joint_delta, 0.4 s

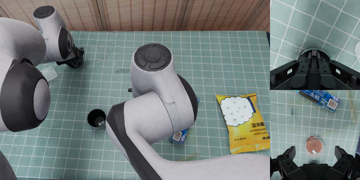R joints 12 -21 19 -153 10 133 65, 335 -46 203, 0 0 -100, -100 -6 0, 85. L joints -7 34 11 -113 -11 146 124, 609 287 27, 0 0 -100, -36 93 0, 10. Camera 141 -27 850, 37 3 -93, 2 -100 -3

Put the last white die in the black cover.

R500500500500500500500501 L486448513483513463489491
